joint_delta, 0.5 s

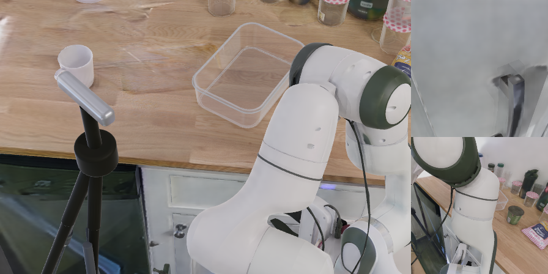R joints -22 40 -28 -152 91 89 -36, 304 -55 -127, 66 69 -29, -42 2 -91, 35. Camera -571 47 1235, 63 5 -78, 7 -100 0

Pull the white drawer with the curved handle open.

R517505533503540519501499
